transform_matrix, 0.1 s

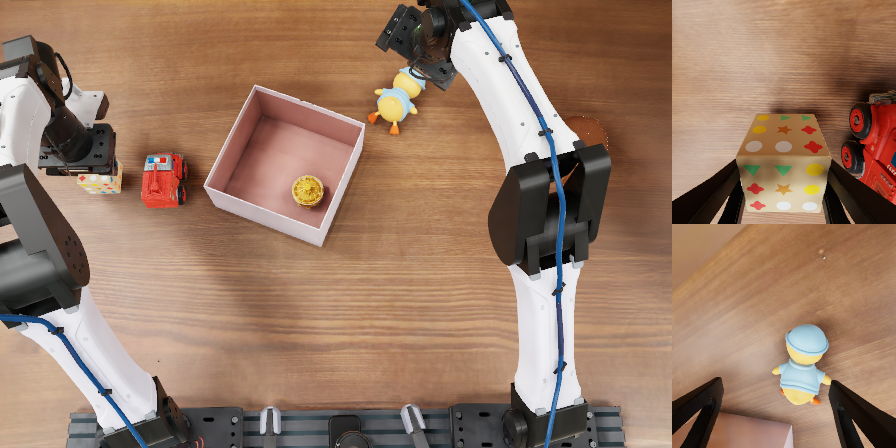R 549 -107 125, 40 11 -91, -45 -84 -30, 77. L 391 384 62, 1 1 -100, 2 -100 -1, 49. Camera 29 25 884, 31 -1 -95, -1 -100 1
right matrix: 0.801 -0.446 0.399 0.549 -0.526 -0.842 0.114 -0.107 0.285 -0.302 -0.910 0.125; gripper: 0.077
left matrix: 1.000 0.018 0.010 0.391 0.018 -1.000 0.008 0.384 0.010 -0.008 -1.000 0.062; gripper: 0.049

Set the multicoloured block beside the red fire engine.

right matrix: 0.803 -0.449 0.392 0.550 -0.526 -0.843 0.112 -0.107 0.280 -0.296 -0.913 0.117; gripper: 0.078
left matrix: 1.000 0.025 -0.007 0.392 0.025 -1.000 0.003 0.383 -0.007 -0.003 -1.000 0.052; gripper: 0.005
